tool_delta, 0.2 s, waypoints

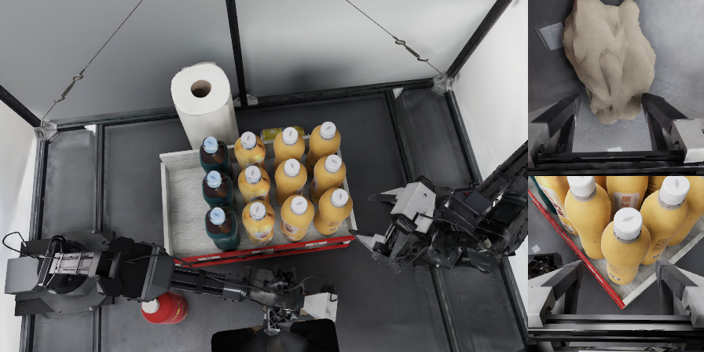R 173 736 189, -64 63 44, 55 -2 84, 69. L 12 1045 52, -13 99 2, -16 0 -99, 58. Camera 1062, -2 94 34, 100 2 0

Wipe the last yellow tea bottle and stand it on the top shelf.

R500500500500500500501 L499500501500499500464
